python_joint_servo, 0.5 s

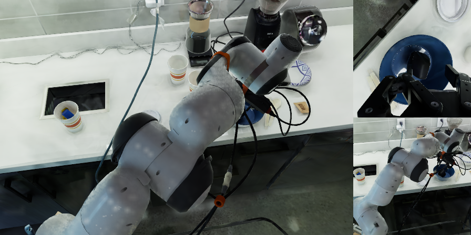R joints -24 38 11 -74 5 110 -8, 711 -155 124, 2 21 -98, 15 97 22, 57. Camera 60 -225 972, 48 25 -84, 47 -88 0
arm.servo_j([-0.424, 0.671, 0.200, -1.291, 0.090, 1.927, -0.131])
arm.gripper.move(0.057)

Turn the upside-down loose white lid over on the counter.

arm.servo_j([-0.674, 0.591, 0.339, -1.656, 0.394, 1.909, -0.633])
arm.gripper.move(0.026)
